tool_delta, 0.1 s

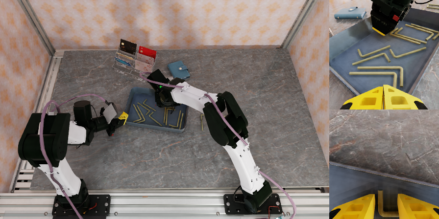R 9 937 582, -1 91 42, 100 -2 6, 24. L -164 897 484, 80 36 48, 50 6 -87, 0. Camera 952, 0 87 50, 100 0 0

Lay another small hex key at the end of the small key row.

R504495501502503500501 L481507499500493492500
